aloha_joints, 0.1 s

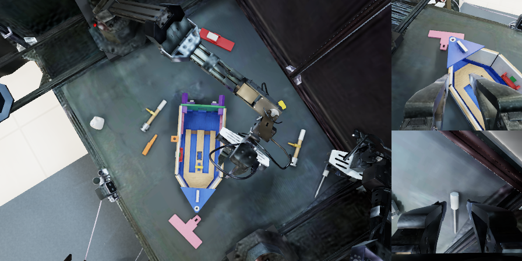R joints -70 21 13 -1 63 -12, 358 -339 37, -11 -8 -99, 55 -83 1, 30. L joints 22 53 -50 -59 87 89, 36 -137 169, -79 -32 -52, -39 92 3, 24. Camera -4 -55 863, 5 8 -100, 85 -52 0
[0.386, 0.919, -0.880, -1.031, 1.518, 1.547, 0.37, -1.222, 0.367, 0.220, -0.024, 1.104, -0.212, 0.46]

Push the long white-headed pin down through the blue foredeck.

[0.386, 0.919, -0.880, -1.031, 1.518, 1.547, 0.37, -1.219, 0.391, 0.242, -0.024, 1.083, -0.231, 0.46]
